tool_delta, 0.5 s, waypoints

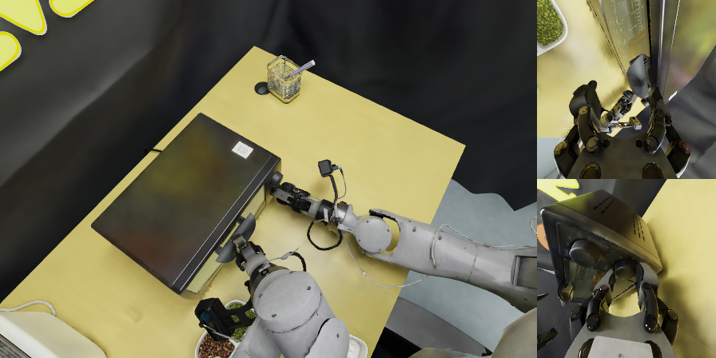R 22 685 293, -89 6 45, 28 85 45, 36. L -45 581 109, -34 82 46, -48 -57 66, 83. Camera 765, 0 90 43, 100 0 0

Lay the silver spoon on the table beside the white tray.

R501501498500500500512 L500500500500500500501
